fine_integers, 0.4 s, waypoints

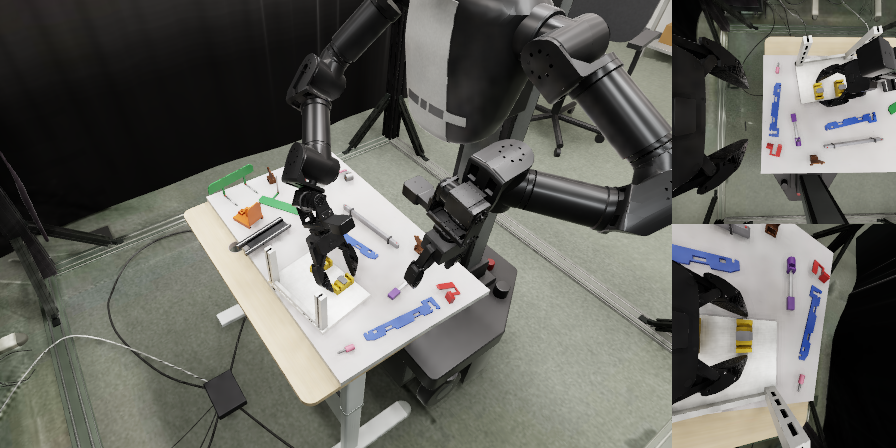R 365 49 25, -9 49 -87, 99 17 0, 75. L 279 257 203, 0 -14 -99, -100 0 0, 92. Camera 788 645 964, -40 -59 -70, -83 56 0
36452,4868,2486,-17492,-20661,-4596,7493,27937,25719,20256,21458,-21541,1502,9240

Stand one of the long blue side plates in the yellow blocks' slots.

35314,803,7008,-17491,-20659,-4612,7407,27936,25720,20246,21455,-21541,1503,9240
